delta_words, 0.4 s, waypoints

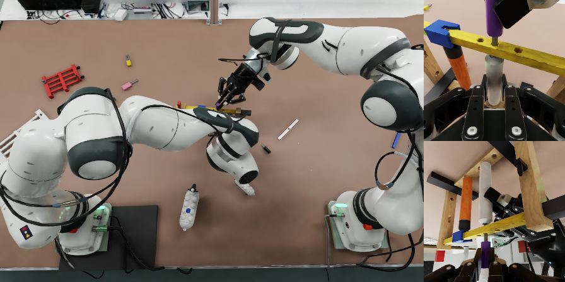R 29 871 470, -64 52 -57, 66 -2 -75, 14. L 25 968 456, -26 50 83, 95 -1 31, 22. Camera 1055, 0 94 34, 100 0 0

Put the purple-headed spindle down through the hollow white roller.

R down 10 tipaway 1 cw 1 tipleft 1 close 14 L right 0 tipaway 0 close 22
